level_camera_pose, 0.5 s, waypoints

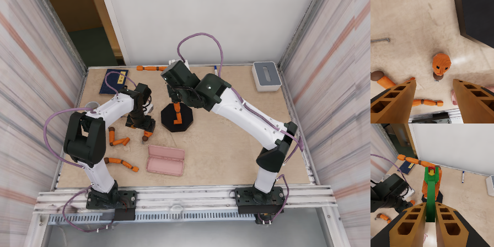R -24 595 490, -23 64 73, 96 0 30, 14. L -199 865 470, 0 100 3, 96 0 -27, 65. Camera 939, 0 87 50, 100 0 0
R494649373477564573596500530014 L450716367500600503596500473065

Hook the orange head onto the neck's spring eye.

R494649373477565572595500531000 L455714368504599509592500460065
